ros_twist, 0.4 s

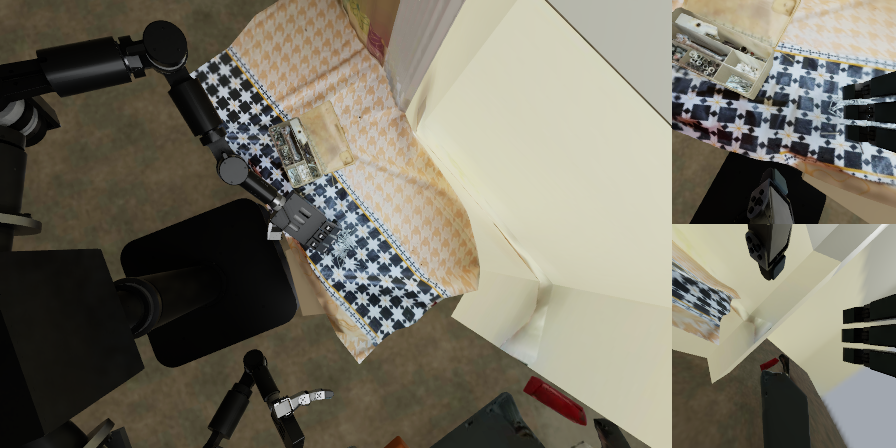R 344 -468 196, 92 0 -39, -1 100 -3, 114, tips -112 -40 144, -161 -174 131, -136 -196 131, -109 -214 123. L 422 57 73, -15 39 -91, 90 -32 -29, 114, tips -112 42 144, -160 172 125, -134 193 125, -107 212 122. Camera 519 -35 1200, 2 4 -100, 93 -37 0

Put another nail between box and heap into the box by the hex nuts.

right_twist: {linear: {x: 0.000, y: 0.000, z: 0.000}, angular: {x: 0.00, y: 0.00, z: 0.00}}
right_gripper: {position: 0.114}
right_thumb: {thumb_x: 0.000, thumb_y: 0.000, thumb_z: 0.000}
right_index: {index_x: 0.000, index_y: 0.000, index_z: 0.000}
right_middle: {middle_x: 0.000, middle_y: 0.000, middle_z: 0.000}
right_ring: {ring_x: 0.000, ring_y: 0.000, ring_z: 0.000}
left_twist: {linear: {x: -0.035, y: 0.018, z: -0.034}, angular: {x: 0.01, y: 0.01, z: 0.29}}
left_gripper: {position: 0.114}
left_thumb: {thumb_x: 0.000, thumb_y: 0.000, thumb_z: 0.000}
left_index: {index_x: 0.000, index_y: 0.000, index_z: 0.000}
left_middle: {middle_x: 0.000, middle_y: 0.000, middle_z: 0.000}
left_ring: {ring_x: 0.000, ring_y: 0.000, ring_z: 0.000}
